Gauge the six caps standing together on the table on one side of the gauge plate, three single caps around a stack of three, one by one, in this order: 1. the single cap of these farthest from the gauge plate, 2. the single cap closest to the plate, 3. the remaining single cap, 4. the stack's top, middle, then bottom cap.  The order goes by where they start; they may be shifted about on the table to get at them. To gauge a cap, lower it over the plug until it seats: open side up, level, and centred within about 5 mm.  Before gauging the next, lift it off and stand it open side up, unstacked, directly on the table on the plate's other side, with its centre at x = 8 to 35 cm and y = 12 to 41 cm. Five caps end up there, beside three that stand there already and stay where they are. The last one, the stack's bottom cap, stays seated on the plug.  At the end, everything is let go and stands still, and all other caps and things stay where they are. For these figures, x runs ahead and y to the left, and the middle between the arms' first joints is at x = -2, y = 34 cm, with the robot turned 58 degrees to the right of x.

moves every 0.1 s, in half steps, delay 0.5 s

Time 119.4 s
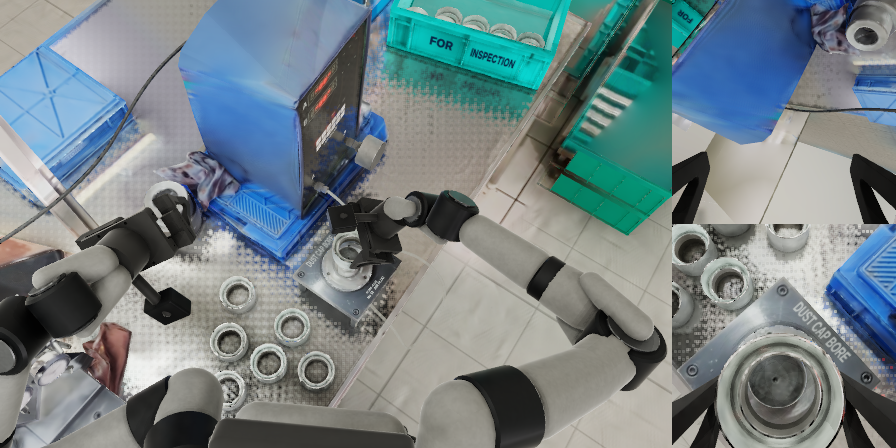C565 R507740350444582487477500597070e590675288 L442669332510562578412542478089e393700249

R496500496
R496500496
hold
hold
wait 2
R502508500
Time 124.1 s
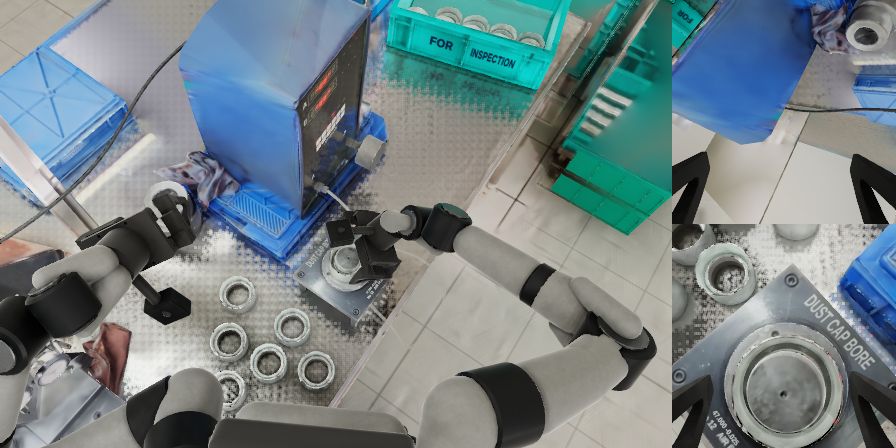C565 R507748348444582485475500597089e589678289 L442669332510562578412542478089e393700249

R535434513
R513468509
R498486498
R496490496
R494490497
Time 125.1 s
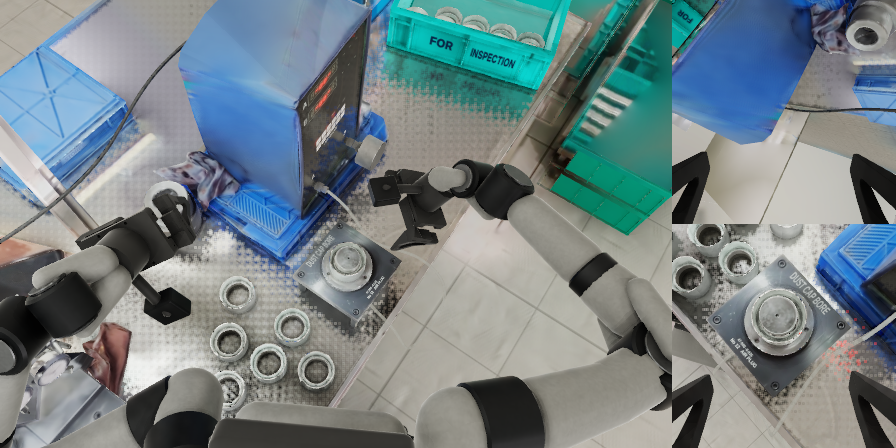C565 R523722354445583488477499597089e594664281 L442669332510562578412542478089e393700249

hold
hold
hold
hold
hold
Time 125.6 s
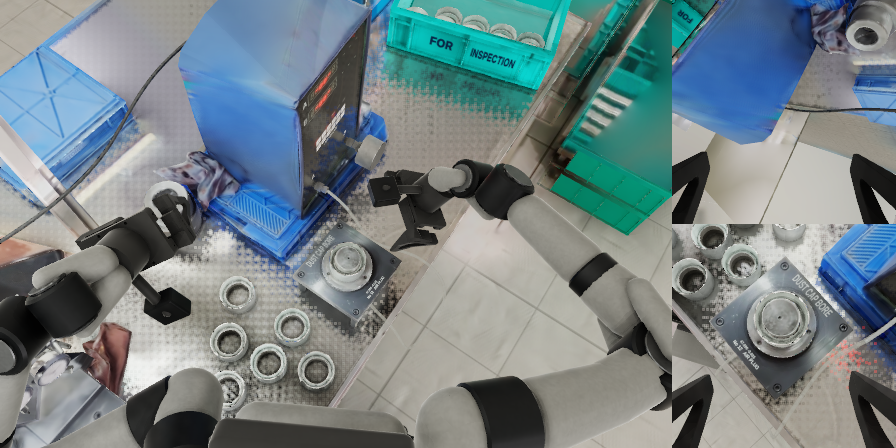C565 R523722353445582487476500597089e594664281 L442669332510562578412542478089e393700249

hold
hold
hold
hold
hold
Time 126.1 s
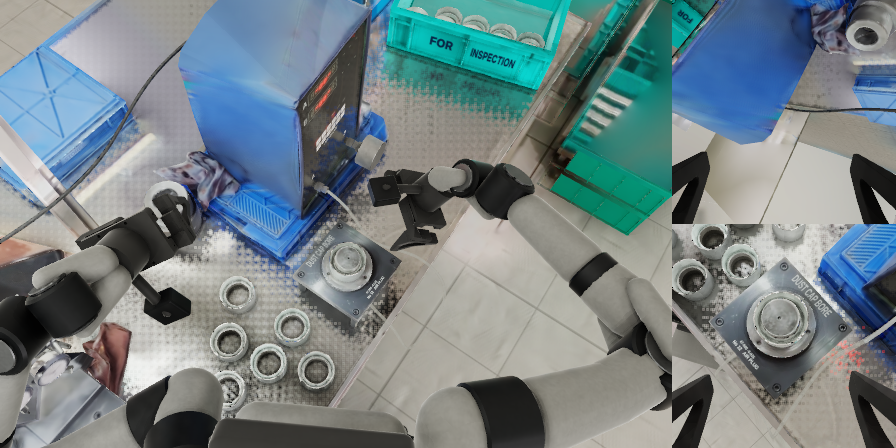C565 R523722353445582487476500597089e594664281 L442669332510562578412542478089e393700249

hold
hold
hold
hold
hold
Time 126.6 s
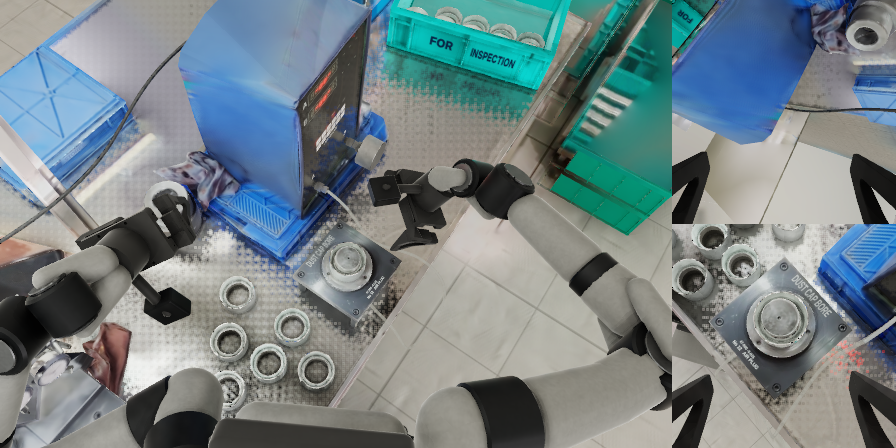C565 R523722353445582487476500597089e594664281 L442669332510562578412542478089e393700249

done
